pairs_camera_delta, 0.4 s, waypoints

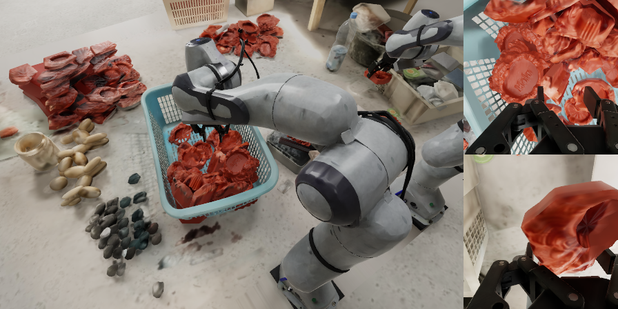R 712 -394 1274, -8 39 92, -95 24 -19, 77. L -66 -55 906, 6 69 72, -99 -2 10, 52. Camera 1035, 0 -57 -82

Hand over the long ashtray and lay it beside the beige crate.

R: position x=+25 y=+47 z=+127 rotation rx=-0.5 ry=+1.7 rz=-0.8 grip=-40 | L: position x=-71 y=+60 z=-26 rotation rx=+2.5 ry=+10.3 rz=+22.8 grip=+1
